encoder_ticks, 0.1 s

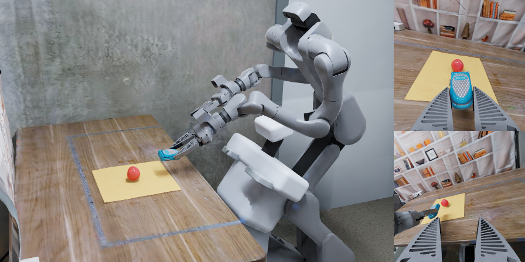R joints -114 3 23 -162 31 -37 15, 364 -229 185, 90 21 -39, 10 -95 -30, 84. L joints 65 -10 31 -125 -15 50 40, 536 -26 99, 83 -8 -55, 3 -98 19, 50. Camera 1064 1685 845, -32 -88 -34, -94 34 0
755,2081,2309,199,2395,1623,2217,84,2783,1930,2399,626,1873,2619,2503,50

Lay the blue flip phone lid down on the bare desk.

871,2067,2378,238,2521,1498,2243,83,2834,1969,2356,578,1800,2554,2441,43
